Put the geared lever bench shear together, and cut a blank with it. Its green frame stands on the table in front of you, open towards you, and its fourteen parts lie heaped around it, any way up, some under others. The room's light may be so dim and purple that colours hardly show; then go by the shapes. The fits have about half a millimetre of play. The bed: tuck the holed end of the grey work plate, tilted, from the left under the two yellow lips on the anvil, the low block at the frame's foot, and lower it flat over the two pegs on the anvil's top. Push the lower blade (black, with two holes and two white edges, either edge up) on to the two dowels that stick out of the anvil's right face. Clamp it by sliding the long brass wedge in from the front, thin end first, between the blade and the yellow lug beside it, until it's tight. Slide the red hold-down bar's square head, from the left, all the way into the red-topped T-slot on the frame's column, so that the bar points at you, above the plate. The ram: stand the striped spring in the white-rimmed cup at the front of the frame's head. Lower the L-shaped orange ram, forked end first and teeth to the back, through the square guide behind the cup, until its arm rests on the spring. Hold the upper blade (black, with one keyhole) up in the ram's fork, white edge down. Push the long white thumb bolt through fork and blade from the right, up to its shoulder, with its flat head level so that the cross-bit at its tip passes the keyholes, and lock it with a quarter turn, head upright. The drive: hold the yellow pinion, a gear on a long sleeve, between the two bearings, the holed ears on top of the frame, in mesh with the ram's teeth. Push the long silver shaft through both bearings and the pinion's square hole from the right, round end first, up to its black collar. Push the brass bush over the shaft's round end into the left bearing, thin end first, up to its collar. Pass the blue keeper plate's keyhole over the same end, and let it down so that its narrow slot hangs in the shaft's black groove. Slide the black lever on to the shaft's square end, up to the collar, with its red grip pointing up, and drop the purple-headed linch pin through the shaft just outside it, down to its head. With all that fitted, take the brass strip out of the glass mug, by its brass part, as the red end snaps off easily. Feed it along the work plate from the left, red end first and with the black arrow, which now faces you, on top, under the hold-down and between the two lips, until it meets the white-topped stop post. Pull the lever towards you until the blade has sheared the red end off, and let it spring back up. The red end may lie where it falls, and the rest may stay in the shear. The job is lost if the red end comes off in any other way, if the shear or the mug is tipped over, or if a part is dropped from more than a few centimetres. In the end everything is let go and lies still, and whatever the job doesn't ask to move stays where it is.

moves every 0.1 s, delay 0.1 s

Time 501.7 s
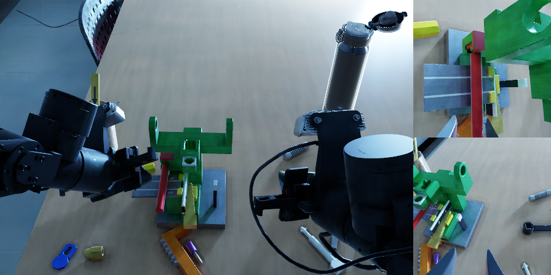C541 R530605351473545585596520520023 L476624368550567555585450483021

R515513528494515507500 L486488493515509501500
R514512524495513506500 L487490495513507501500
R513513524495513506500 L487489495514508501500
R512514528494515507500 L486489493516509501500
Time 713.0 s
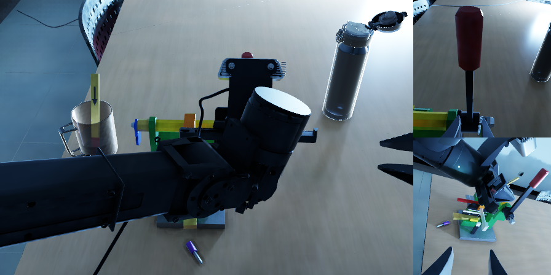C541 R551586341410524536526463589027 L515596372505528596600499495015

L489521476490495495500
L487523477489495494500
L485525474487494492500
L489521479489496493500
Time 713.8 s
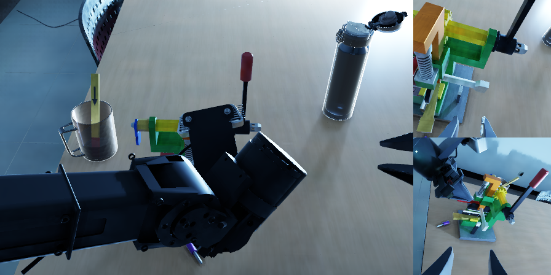C541 R551586341410524536526463589027 L507610355504553585598480508019

L487526483486494491500
L483531482483494490500
L483531484483493490500
L484530488483493489500
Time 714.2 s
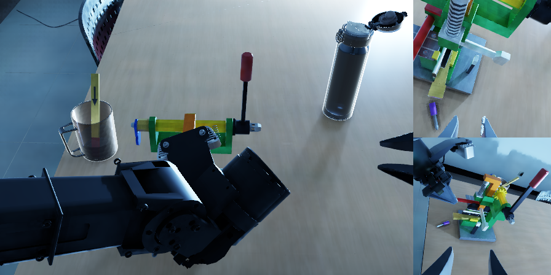C541 R551586341410524536526463589027 L502619349506566574594470519019

L484531491482493489500
L484530495482494489500
L484529497483494490500
L490520498489496494500
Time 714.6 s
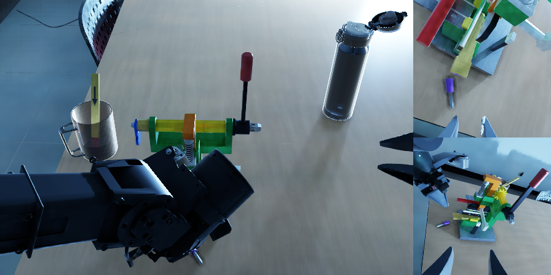C541 R551586341410524536526463589027 L496629347511580559587463533019

L494516500491497494500
L494516502491497494500
L491517503491497495500
L493515502493497496500
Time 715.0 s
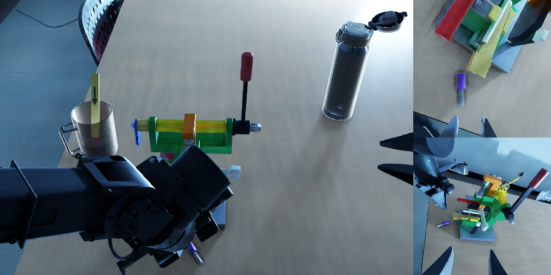C541 R551586341410524536526463589027 L494634347516584551582460540019

L496511500495498498500
L496509502496498498500
L495510503495499499500
L495512503495499499500
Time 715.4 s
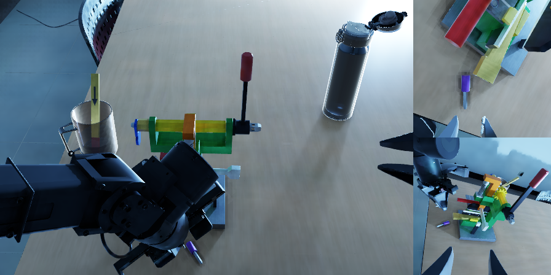C541 R551586341410524536526463589027 L493636348519586548580459544019

L495513503495498499500
L496512502495498498500
L496511501496499499500
L497509499497499501500
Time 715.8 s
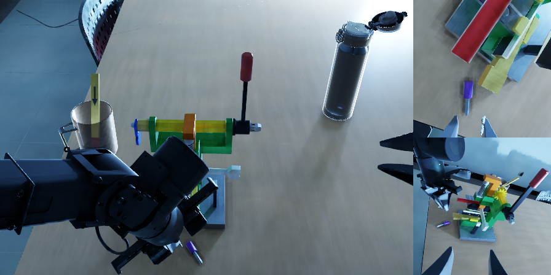C541 R551586341410524536526463589027 L492638349521587544578458547019

L498507499
L498507499
L498506499
L497506498
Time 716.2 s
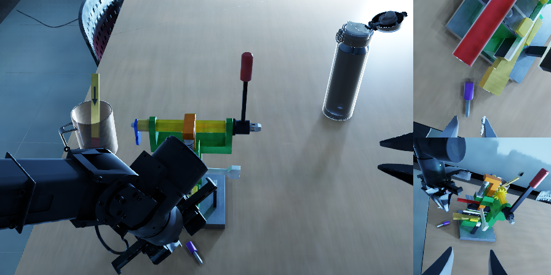C541 R551586341410524536526463589027 L492638349520588544578459547019

L498504498
L499502499
L499502500
hold
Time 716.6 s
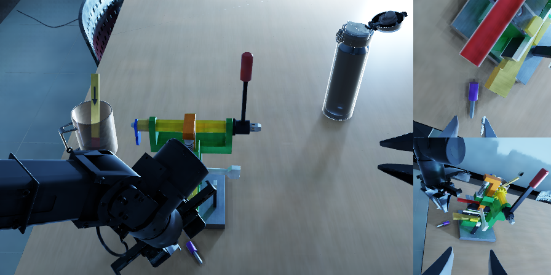C541 R551586341410524536526463589027 L492639349519588543578460548019

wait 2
L502509504500501501500
L504516508499502501500
L503514508
L504510507
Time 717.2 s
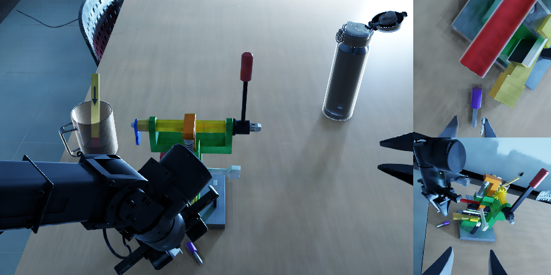C541 R551586341410524536526463589027 L492644351517590541579463548019

L505508506501502499500
L505509506
L504508505
L503504504
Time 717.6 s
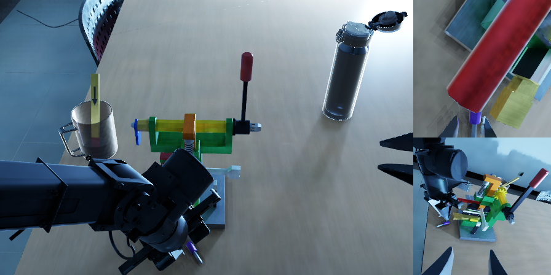C541 R551586341410524536526463589027 L493648352518589541580462547019

L503503503
L503504504
L504506504
L504506504
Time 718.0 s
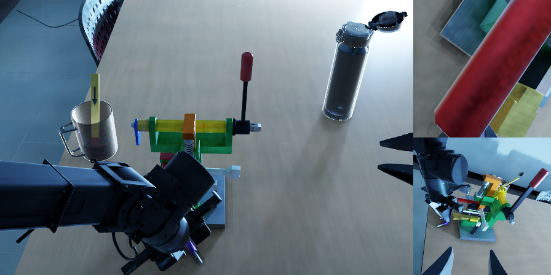C541 R551586341410524536526463589027 L493650353518589541580462547019

L503503503500501499481
L502500502500501499482
L500501500499501500491
L500501499499501500492
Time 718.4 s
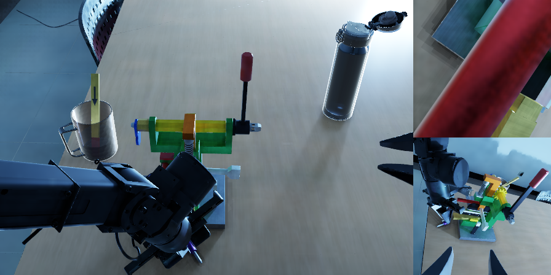C541 R551586341410524536526463589027 L494650354518589542579462547010

L501501499500501500492
hold
hold
hold
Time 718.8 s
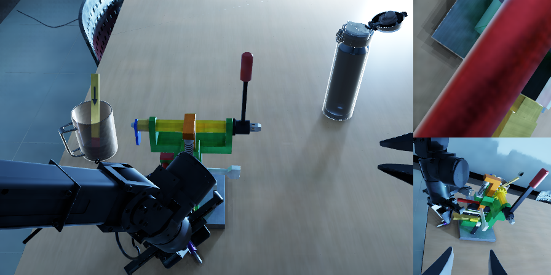C541 R551586341410524536526463589027 L494650354518589541580462547010

hold
L501488499
L500475499
L500468497501501500492
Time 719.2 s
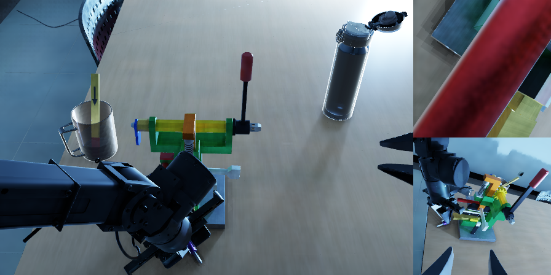C541 R551586341410524536526463589027 L494648354518590540580463547010

L501466496503502499492
L501474493504503500492
L500478493505503501492
L501477491508504502492
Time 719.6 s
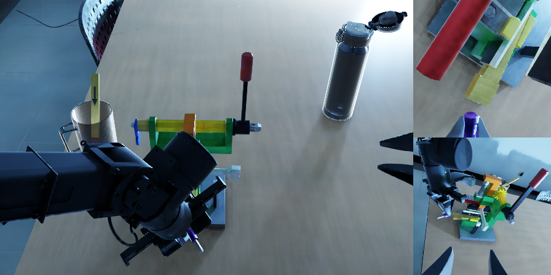C541 R551586341410524536526463589027 L495638352521588543581460542010

L500475489510505502492
L502468487514507502492
L504461487517508502492
L507457487520508502492
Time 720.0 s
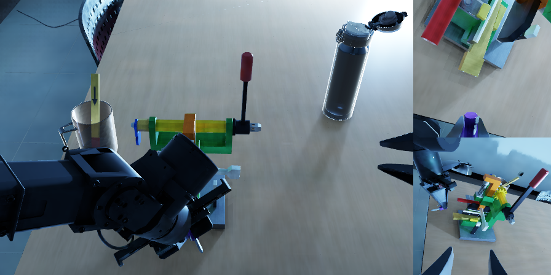C541 R551586341410524536526463589027 L496628346523581553586457528010

L507457488521508503492
L506459490522507504492
L505459492522507504492
L505460494522506504492
